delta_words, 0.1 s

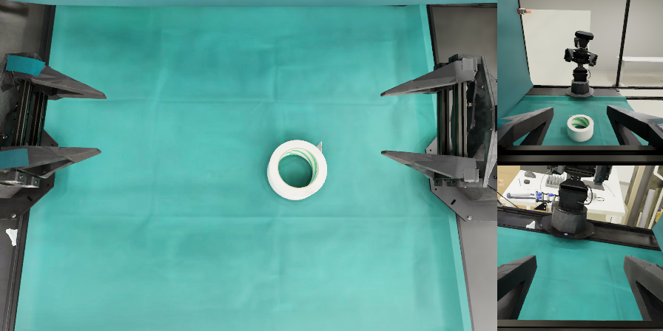R 181 373 132, -100 -2 0, 1 -17 99, 65. L -176 384 133, 100 3 0, 0 -1 -100, 65. Camera 680, 3 98 21, 100 -3 0

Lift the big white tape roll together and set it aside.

R left 4 down 6 away 5 cw 1 tipright 2 L right 8 near 3 cw 1 tipleft 2
